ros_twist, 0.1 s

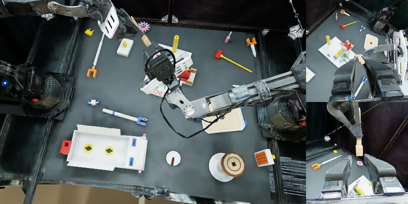R 61 57 297, 84 55 -3, 52 -78 35, 27. L 86 89 336, 21 -78 -59, -84 -45 29, 7. Camera -305 21 802, 38 2 -93, 9 -100 1

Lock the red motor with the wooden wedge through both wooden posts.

right_twist: {linear: {x: -0.035, y: -0.021, z: -0.006}, angular: {x: 0.00, y: 0.00, z: 0.00}}
right_gripper: {position: 0.028}
left_twist: {linear: {x: 0.000, y: 0.000, z: 0.000}, angular: {x: 0.00, y: 0.00, z: 0.00}}
left_gripper: {position: 0.000}
